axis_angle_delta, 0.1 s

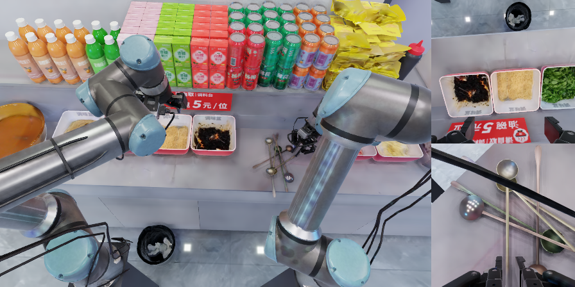R 510 -372 44, -19 23 -95, 79 62 0, 20. L 430 159 404, 33 -1 -94, 8 100 2, 87. Camera -132 1 1052, 56 -1 -83, 2 -100 3

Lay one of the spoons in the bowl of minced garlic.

right position: -0.4 0.5 -1.8; rotation: 0.05 -0.01 -1.00 0.5; gripper: 2.0
left position: 0.0 0.0 0.0
